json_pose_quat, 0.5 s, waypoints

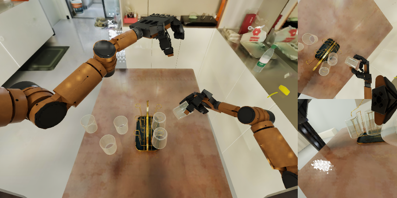R 599 -223 137, -47 77 -44, -54 14 83, 44, tips -85 -61 158, -119 -139 141, -82 -143 143, -37 -90 42, -19 -109 36. L 711 -107 471, -12 -44 -89, 98 -18 -4, 106, tips -95 61 159, -144 173 148, -120 195 145, -37 90 42, -19 109 34. Base. Head 0 49. Camera 99 3 799, 67 -2 -74, -1 -100 2
{"right": {"position": [0.599, -0.223, 0.137], "rotation": [0.039, 0.385, -0.755, -0.529], "gripper": 0.044, "thumb": [-0.085, -0.061, 0.158], "index": [-0.119, -0.139, 0.141], "middle": [-0.082, -0.143, 0.143], "ring": [-0.037, -0.090, 0.042], "little": [-0.019, -0.109, 0.036]}, "left": {"position": [0.711, -0.107, 0.471], "rotation": [0.135, 0.745, 0.624, -0.193], "gripper": 0.106, "thumb": [-0.095, 0.061, 0.159], "index": [-0.144, 0.173, 0.148], "middle": [-0.120, 0.195, 0.145], "ring": [-0.037, 0.090, 0.042], "little": [-0.019, 0.109, 0.034]}, "base": [0.000, 0.000, 0.000], "head": [0.000, 0.848]}

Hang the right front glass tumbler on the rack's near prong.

{"right": {"position": [0.690, -0.222, 0.320], "rotation": [0.003, 0.128, -0.437, -0.890], "gripper": 0.039, "middle": [-0.081, -0.142, 0.142], "ring": [-0.038, -0.091, 0.042]}, "left": {"position": [0.711, -0.106, 0.471], "gripper": 0.105, "middle": [-0.121, 0.195, 0.145], "ring": [-0.037, 0.091, 0.043], "little": [-0.018, 0.109, 0.035]}, "head": [0.000, 0.847]}
